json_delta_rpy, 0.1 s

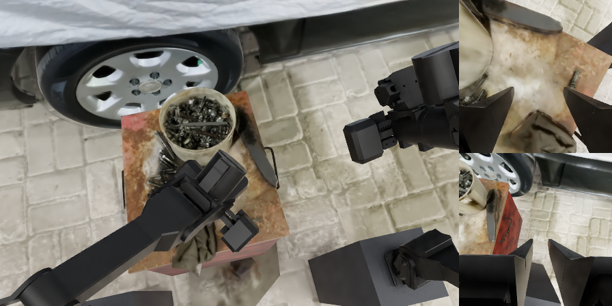R 242 -258 206, 49 9 -87, 18 -98 0, 20. L 198 23 48, 23 -33 -91, -86 -51 -3, 67. Camera 32 48 759, 35 -8 -93, -21 -98 0

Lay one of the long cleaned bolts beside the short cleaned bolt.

{"left": {"position": {"x": 11.8, "y": 8.9, "z": -1.0}, "rotation": {"roll": -0.4, "pitch": -0.3, "yaw": 8.1}, "grip": 0.77}}
